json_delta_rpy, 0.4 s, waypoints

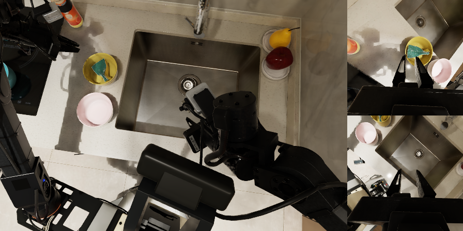R 334 6 227, 36 49 -79, 81 -59 0, 33. L 421 437 117, 39 -51 -77, -57 -79 23, 20. Camera 231 21 677, 19 8 -98, 39 -92 0

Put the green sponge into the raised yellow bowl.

{"done": true}
